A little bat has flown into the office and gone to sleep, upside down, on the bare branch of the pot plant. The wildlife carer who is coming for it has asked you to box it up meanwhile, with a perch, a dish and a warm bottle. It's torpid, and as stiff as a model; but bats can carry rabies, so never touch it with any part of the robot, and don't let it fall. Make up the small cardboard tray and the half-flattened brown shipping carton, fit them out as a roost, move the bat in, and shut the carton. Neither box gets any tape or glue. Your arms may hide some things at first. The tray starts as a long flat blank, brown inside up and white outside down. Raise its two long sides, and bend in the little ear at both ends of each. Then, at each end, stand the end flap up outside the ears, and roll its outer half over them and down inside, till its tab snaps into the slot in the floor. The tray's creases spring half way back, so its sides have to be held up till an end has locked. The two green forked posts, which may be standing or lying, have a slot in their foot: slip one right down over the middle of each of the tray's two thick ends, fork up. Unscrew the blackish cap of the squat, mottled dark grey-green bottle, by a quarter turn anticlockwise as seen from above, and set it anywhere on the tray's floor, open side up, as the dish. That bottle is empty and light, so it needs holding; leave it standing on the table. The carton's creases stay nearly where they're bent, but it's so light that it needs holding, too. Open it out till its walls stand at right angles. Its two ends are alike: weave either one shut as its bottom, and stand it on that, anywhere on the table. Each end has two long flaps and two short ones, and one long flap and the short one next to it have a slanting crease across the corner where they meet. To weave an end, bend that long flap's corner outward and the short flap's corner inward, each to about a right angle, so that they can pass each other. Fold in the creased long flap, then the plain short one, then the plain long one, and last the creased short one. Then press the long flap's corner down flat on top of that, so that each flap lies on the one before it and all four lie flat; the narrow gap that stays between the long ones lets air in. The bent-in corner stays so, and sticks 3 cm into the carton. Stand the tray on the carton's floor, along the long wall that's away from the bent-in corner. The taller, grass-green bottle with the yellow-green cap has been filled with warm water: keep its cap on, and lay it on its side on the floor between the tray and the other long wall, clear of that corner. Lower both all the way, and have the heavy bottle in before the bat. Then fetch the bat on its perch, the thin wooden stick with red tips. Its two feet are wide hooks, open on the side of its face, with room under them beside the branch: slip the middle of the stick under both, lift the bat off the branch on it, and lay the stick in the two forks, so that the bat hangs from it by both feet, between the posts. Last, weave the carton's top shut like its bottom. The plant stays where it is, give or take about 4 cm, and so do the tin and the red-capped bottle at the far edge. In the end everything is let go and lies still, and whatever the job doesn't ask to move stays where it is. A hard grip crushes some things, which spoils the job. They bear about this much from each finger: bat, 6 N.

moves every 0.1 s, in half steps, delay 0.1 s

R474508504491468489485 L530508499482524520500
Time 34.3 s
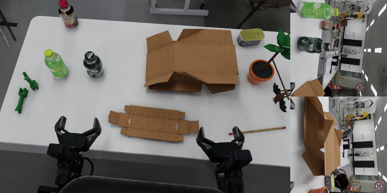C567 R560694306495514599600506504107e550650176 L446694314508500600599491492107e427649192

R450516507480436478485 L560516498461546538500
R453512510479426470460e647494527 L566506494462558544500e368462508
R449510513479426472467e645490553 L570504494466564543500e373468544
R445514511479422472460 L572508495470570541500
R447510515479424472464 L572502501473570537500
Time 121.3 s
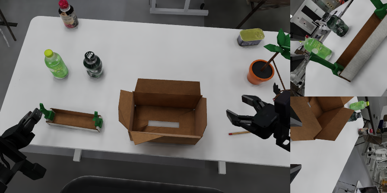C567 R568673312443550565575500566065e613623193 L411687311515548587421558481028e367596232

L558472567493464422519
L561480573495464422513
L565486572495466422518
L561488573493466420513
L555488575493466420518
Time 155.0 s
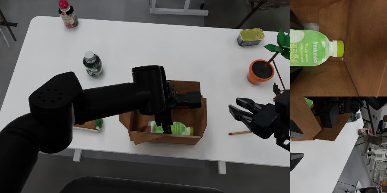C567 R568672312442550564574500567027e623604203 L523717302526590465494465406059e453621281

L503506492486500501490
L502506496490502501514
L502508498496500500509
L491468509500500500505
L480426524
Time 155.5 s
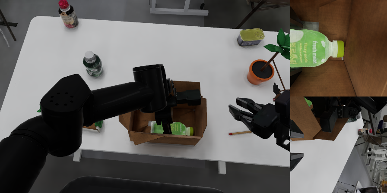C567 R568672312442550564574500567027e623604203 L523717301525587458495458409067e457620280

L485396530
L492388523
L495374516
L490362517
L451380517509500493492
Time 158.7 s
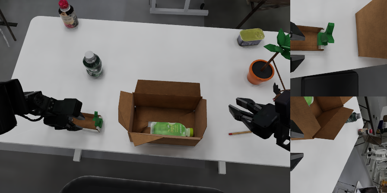C567 R568672312442550564574500567027e623604203 L443707306545589496485504401027e377603253

L501568492498500498493
L501542492498500498476
L501518492498500500479
L502502496500500500490
hold
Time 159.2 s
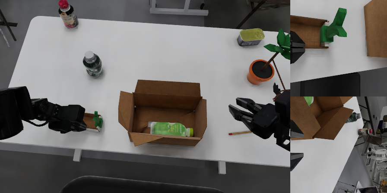C567 R568672312442550564574500567027e623604203 L443717305546589496485503401002e380608255

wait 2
L502468498
L502432498
L505394506
L507376511
L507368511504498500498
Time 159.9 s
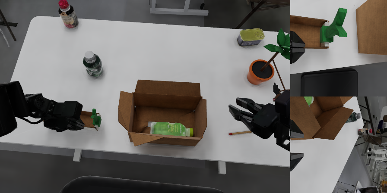C567 R568672312442550564574500567027e623604203 L444703304545589495485501401002e376602252

L507368511
L515370511504496498498
L521372512
L558400515
L590426518504498500498
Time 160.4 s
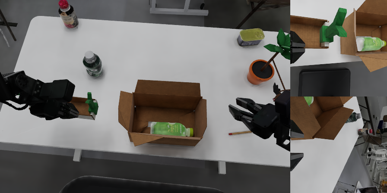C567 R568672312442550564574500567027e623604203 L448673305545589496489501401002e371591249

L622458513
L630478516e561562579
L634490512502502498498e576570579
L637496504
L635496506500500496498
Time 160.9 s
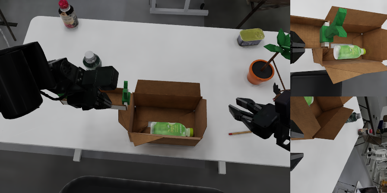C567 R568672312442550564574500567027e623604203 L476666308544590498491503400002e384601265

L632492512
L632492512502500498498
L631492510
L633490510500498496498
L631492510
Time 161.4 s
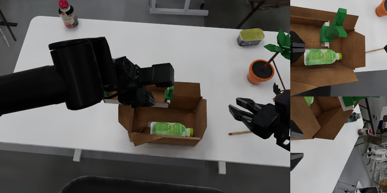C567 R568672312442550564574500567027e623604203 L507667311545590500493503400002e410611281

L613492508
L595492507
L551496505
L518496502
hold
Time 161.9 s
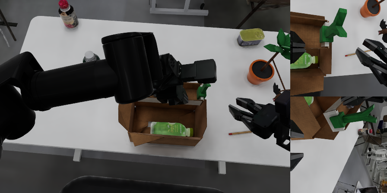C567 R568672312442550564574500567027e623604203 L529666312546589499493503400002e431613286

hold
hold
L500530500
L500562498
L497584490
L495584492
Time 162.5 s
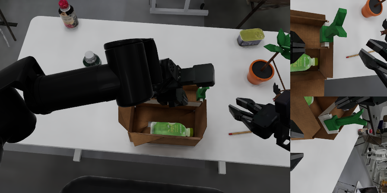C567 R568672312442550564574500567027e623604203 L529673313546589500493504400002e431616284

L495582494
L496582496
L498580498
L500580498
L500570498
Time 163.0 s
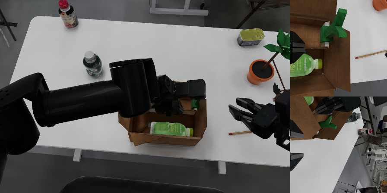C567 R568672312442550564574500567027e623604203 L529693313546589500493503400002e432623280

L498560496
L498554498
L498554498
L500554498
L500554496
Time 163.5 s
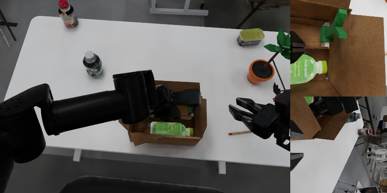C567 R568672312442550564574500567027e623604203 L529707313546589500493503400002e435627277

L500542496
L500532496
L502516498
L500508498
hold
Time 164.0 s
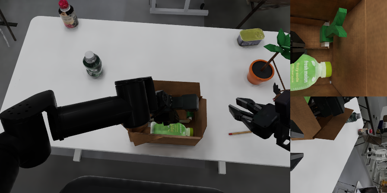C567 R568672312442550564574500567027e624604203 L528715313546589500493503400002e437630275

hold
hold
R519502492471522509500 L500500500500498500514
R537504485440544520500 L500498502500498500510
R543490486436550520500 L492454501500500500507
R543486490437554518500 L486410501
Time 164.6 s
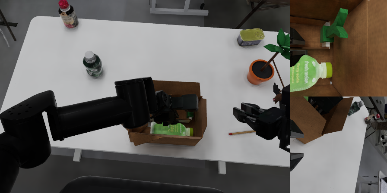C567 R573675309450564559586525545027e625600204 L528714312545589500494503400011e436629275

R545488490441560513500 L481374510
R544488494447564513500 L477362510
R535498493451566513500 L461364516505490489500
R535506491451570509500 L444370519506482481500
R522524494454574506500 L408404523506474475500
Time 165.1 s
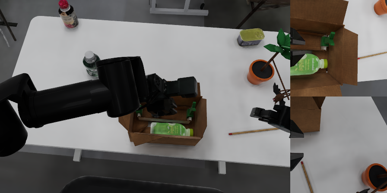C567 R586674304473587541586541470027e624600207 L521684313549587502498504400011e422622278

R508540497458576504500 L386428527505470471500
R491550493462576501500 L368454528503468472500
R484550495466578497500e456592528 L364464529505468471500
R478552496469580493500e443602539 L358488527504468474500
R474552500475582492500 L354508525504468476500
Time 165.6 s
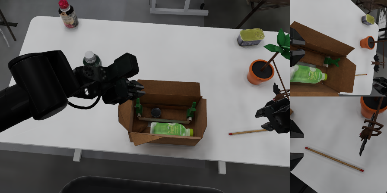C567 R593684302500599517538516409027e618614212 L494667321568570522525506403011e391620260

R472588505488546497500 L354530523502468476495e418464393
R474628506498510502500 L353544521500468476495e439466405
R489626495 L377546511498474480491
R489604493 L398542509499478484500
R490556499 L444524503499488492500
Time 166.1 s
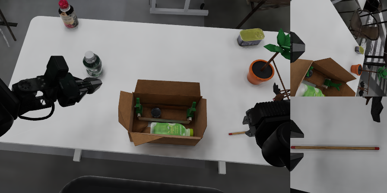C567 R591709303507599509512508401027e607629219 L463670328575551543549501413000e374612239

R488520497 L478516498
R488502503
R488500503 L498496502
R488500503 L498496502
R488502503
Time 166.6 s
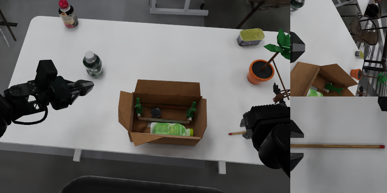C567 R591713302507599508511507401027e605631219 L458673328574550545552500415000e373611236

R492500503
R496500500
hold
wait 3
R498516500
R496530498
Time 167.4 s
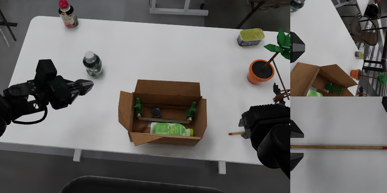C567 R589714303506599508512508401027e604632219 L457673328574550545552500415000e373611236

R498538496
R500540496
R502534498498500500491
R502528498498500500491
R504514500500502500476
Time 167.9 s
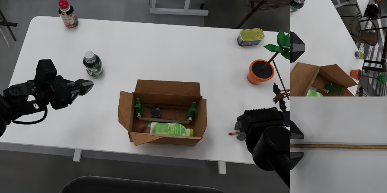C567 R589722303506600508512507401022e601634221 L458673328574550545552500415000e373611236

R502506498500502500480
R502504498498500500491
R502504498498500498495
R502502498500500498495
R500504498500500500495
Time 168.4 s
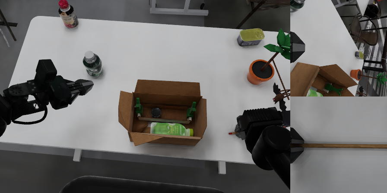C567 R589723303506600508512507401006e601634221 L458673328574550545552500415000e373611236

R500504496
R502502496
R502502496
R502504496
R502504496
R502502496
R502502496
R502504496
R502504496
R502502496
R502502496
R502502496
R502502496
R501472490500492500495
R501442486502484500495
R513452491508464499495
R516476495510446501495
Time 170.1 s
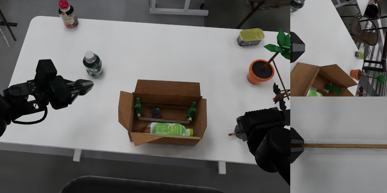C567 R587717302503599510522509403006e605631219 L458673328574550545552500415000e373611236

R521492488508428501495
R523494492510414501495
R534492495508410501495
R532490497506410503495
R539474506506418503495
